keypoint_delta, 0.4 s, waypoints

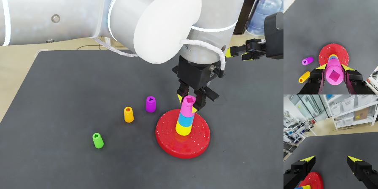R 289 403 513, -52 66 53, 85 40 34, 85. L 121 438 351, 3 100 2, 62 0 -79, 37. Camera 592, -2 75 66, 100 2 0

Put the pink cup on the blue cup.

L499503501489501510507501487
